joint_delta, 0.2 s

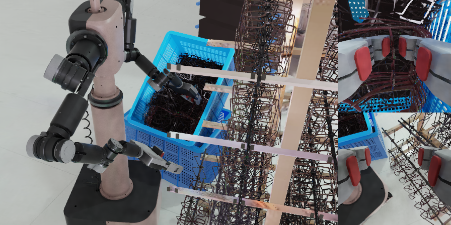R joints -120 24 -137 118 -55 -9 -98, 332 -232 674, 43 58 -69, 74 -67 -11, 105. L joints -86 -106 125 -65 58 80 -113, 428 470 560, 37 54 -75, 85 -52 4, 24. Camera 448 -1503 1821, -8 82 -56, 100 10 0

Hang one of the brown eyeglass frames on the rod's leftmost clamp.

R500500500500500500500499 L486495496525496501492504
